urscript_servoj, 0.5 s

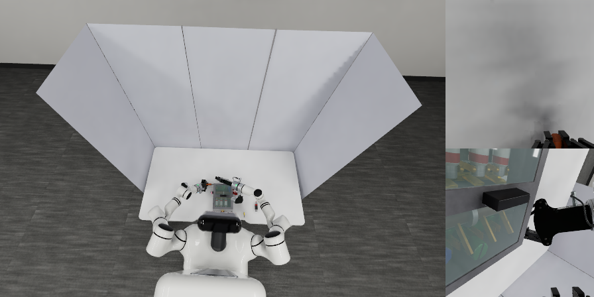R joints 26 115 -109 -57 104 35 150, 437 34 179, 45 80 -40, -30 56 78, 22. L joints -30 -109 121 60 -39 -32 245, 437 124 38, 49 -32 -81, 86 4 50, 14. Camera -82 -11 1504, 50 2 -87, 6 -100 1
servoj([0.4612, 1.9986, -1.9069, -1.0026, 1.8099, 0.6172, 2.6097]) # right
rq_move(165) # right
servoj([-0.5173, -1.9030, 2.1195, 1.0499, -0.6857, -0.5653, 4.2830]) # left
rq_move(197) # left

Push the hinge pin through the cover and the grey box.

rq_move(170) # right
servoj([-0.5364, -1.9491, 2.1074, 1.0391, -0.6174, -0.5805, 4.2339]) # left
rq_move(255) # left
